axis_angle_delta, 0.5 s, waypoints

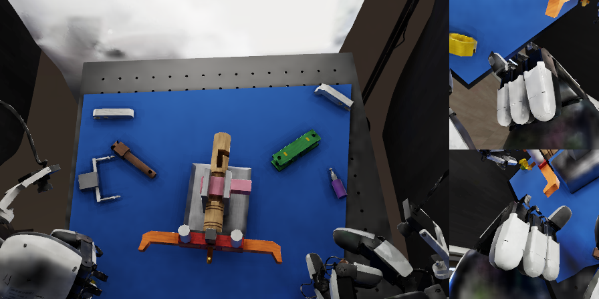R 328 -119 89, 56 33 -76, 60 -80 9, 27, tips 47 100 66, 49 47 72, 27 75 4, 40 74 -11, 54 71 -26. L 312 217 62, -14 10 -98, -57 -82 0, 46, tips 28 -112 73, 29 -42 77, 13 -73 13, 26 -76 -3, 41 -77 -15. Camera 174 17 684, 46 -1 -89, -2 -100 0

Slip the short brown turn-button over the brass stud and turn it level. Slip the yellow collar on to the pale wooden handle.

right position: -1.2 -3.6 -2.1; rotation: 0.47 0.51 0.72 6.7; gripper: 3.4; thumb: 0.0 0.0 0.0; index: 0.0 0.0 0.0
left gripper: 5.3; thumb: 0.0 0.1 0.0; index: 0.0 0.0 0.0
